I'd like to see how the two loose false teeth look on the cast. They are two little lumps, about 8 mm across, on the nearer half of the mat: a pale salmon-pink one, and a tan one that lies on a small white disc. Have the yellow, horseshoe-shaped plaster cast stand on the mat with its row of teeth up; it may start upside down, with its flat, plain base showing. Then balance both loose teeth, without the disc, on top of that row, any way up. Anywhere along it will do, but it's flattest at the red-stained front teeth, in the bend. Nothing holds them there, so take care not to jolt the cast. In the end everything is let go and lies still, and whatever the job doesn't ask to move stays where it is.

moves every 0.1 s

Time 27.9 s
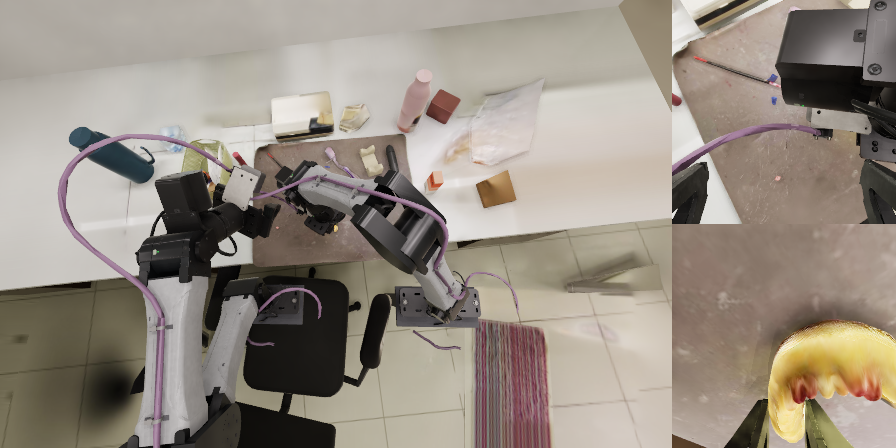C575 R496685296519597486557501582017 L459638301530576558590498456078

R508501497499500496500 L495498503500498503500
R506501497 L495498503500499503500
R506501497 L496498503
R506501497 L496498503
R506501497 L496498503
R506501497 L496497502
R506501497 L496497502
R506501497 L496497503
R506501497 L496498503
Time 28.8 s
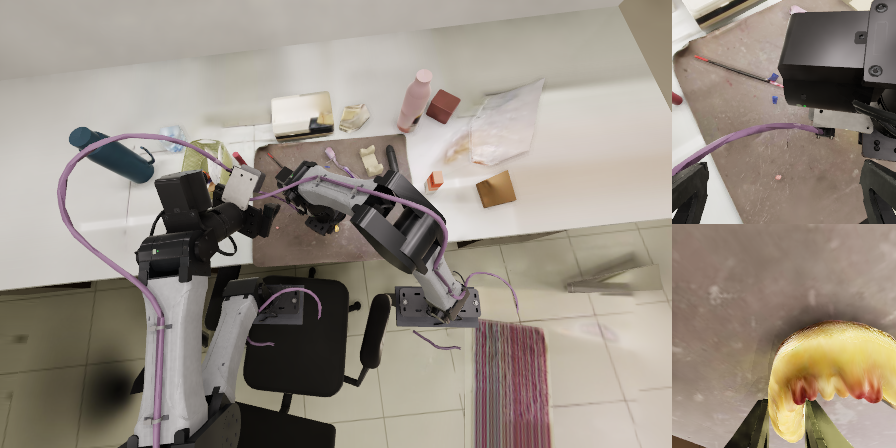C575 R496685296520597486557500582017 L459638301530576558590498456078

R505501497 L496498503
R504501498 L496498503
R502501498 L496498503
R502500499 L496498503
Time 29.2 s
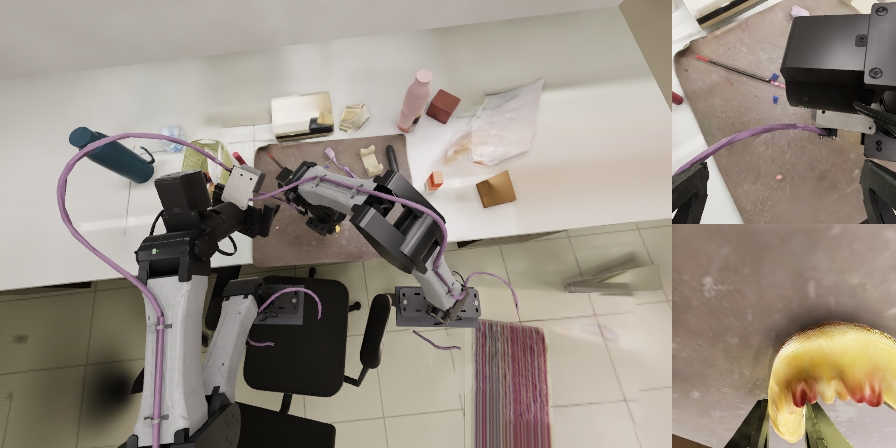C575 R497685295521597485557500582017 L458637302529576558590499456078

R502500499 L497498502
R501500499 L498499501
R501501499
hold
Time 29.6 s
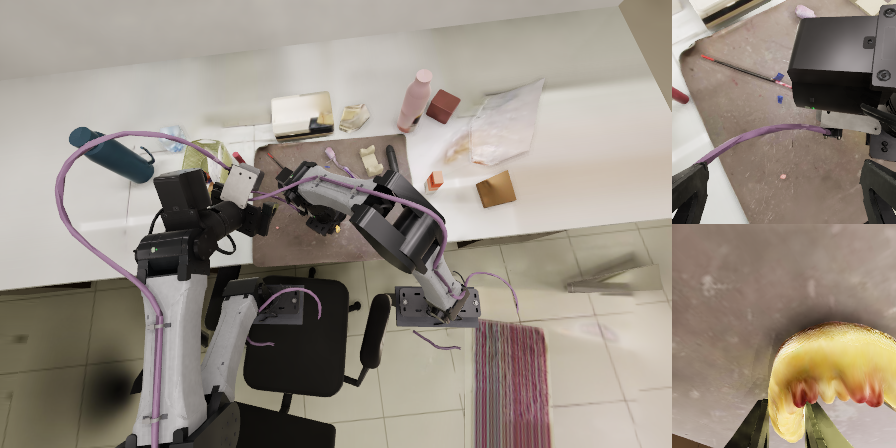C575 R497685295521597485557500582017 L458637302528577558590500457078

hold
hold
R501500499500500500514
R501500499500500500514
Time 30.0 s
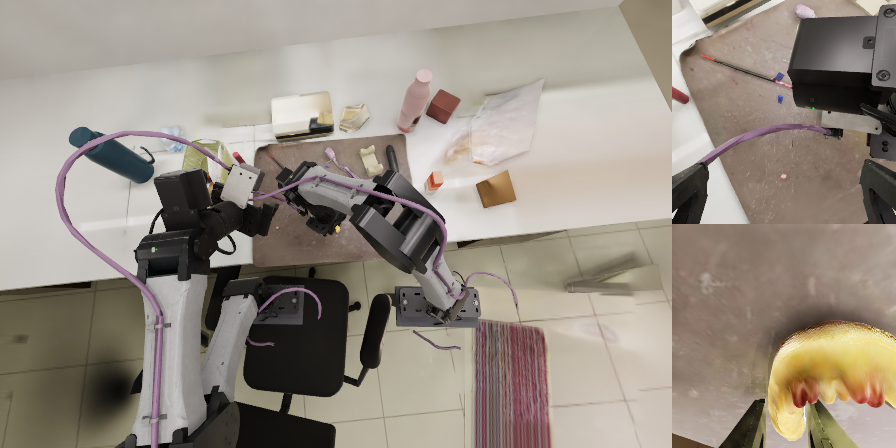C575 R498685295522596485557500582025 L458637302527577558590500457078

R501500499500500501510
R498500501
R496500502
R495499503502500503500
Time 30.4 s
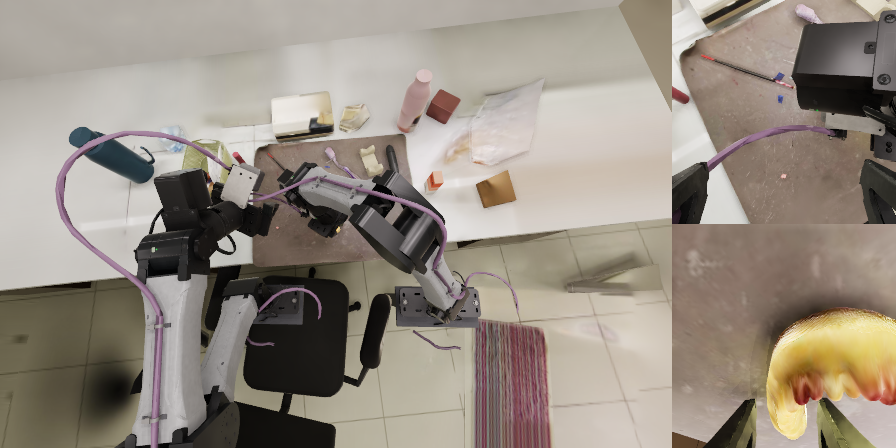C575 R499685294524596484557500582030 L458637302527577558590500457078

R495491503502500503500
R495483503502500503500
R495475503502500503500 L499509499497505504495
R492468505502500504500 L498518498494510507495
R500461508505504507500 L498527497490515510490
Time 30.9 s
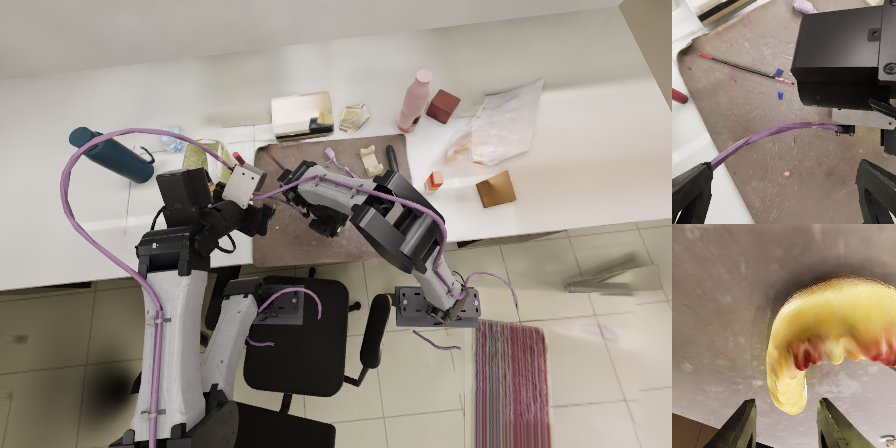C575 R500682293526595482557500582030 L457639302527579555588502452073

R510456509508508510500 L498532495488517512490
R524460508510512512495 L498531494489518513490
R534468510511516512495 L498529493490517512490
R527481511510514511500 L497524493492514510493
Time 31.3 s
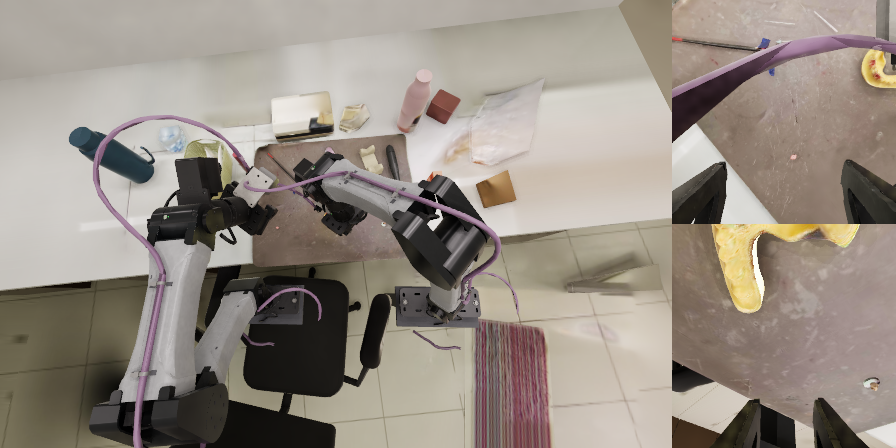C575 R511673293520597484566499575026 L457648302526588541579506438058

R523491514511513512500 L497524492491513509490
R523497516512513513500 L497526491490513509492
R525498516512512513500 L498526490490513509500
R525498519514514514495 L497527490490513509492
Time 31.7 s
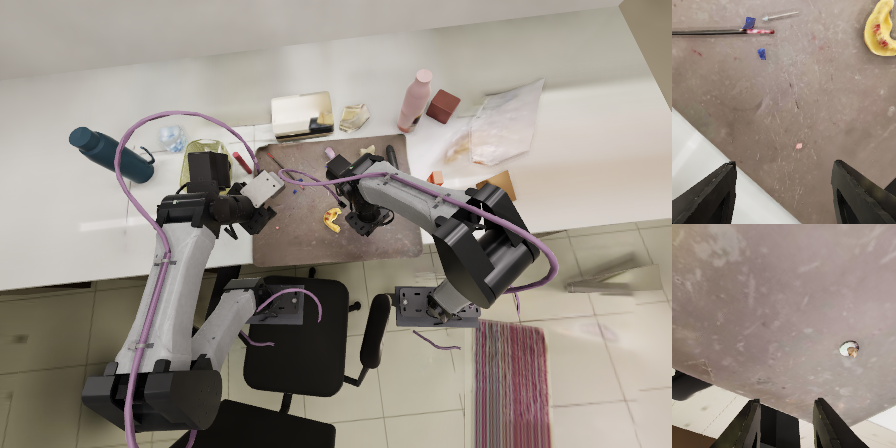C575 R524673292514598486577498564025 L457653302522592532570508429047

R524500520515513514495 L497528489489513510495
R521502519515512513495 L497528489489512509500
R513507520513507512500 L497531489488514510491
R506512521512503510500 L496533489488515511495
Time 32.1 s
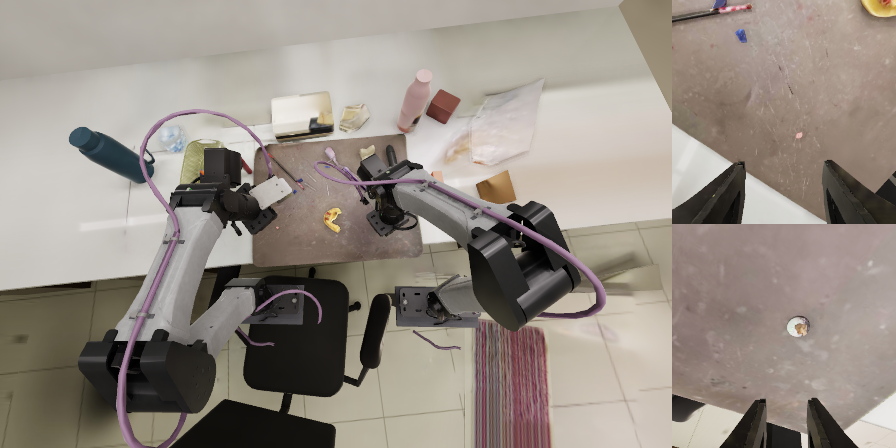C575 R534677293508599490585498553020 L456659301517596521559507419038

R497508520510499509500 L495537489487517513490
R492501519509498508500 L494538488487517513490
R488496519509498508500 L493535489487517513490
R489495516508498507500 L493531489488515512491
